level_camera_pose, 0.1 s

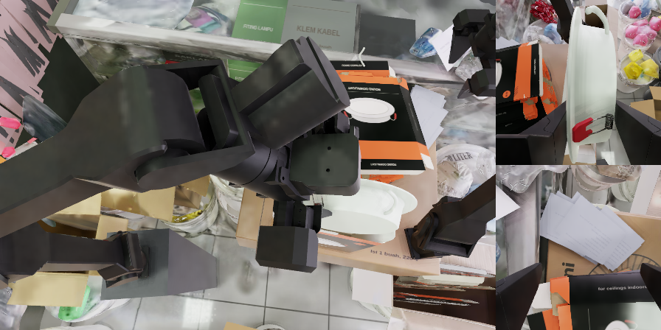R 425 530 396, 0 100 -2, -4 -2 -100, 86. L 87 364 100, 65 75 -6, -14 5 -99, 32. Camera 684, -2 93 36, 100 2 0
R606632349500600498496498400086 L522591275565575494486505401032

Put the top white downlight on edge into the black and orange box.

R606632349500600498495498400086 L522593276562578495484506402021
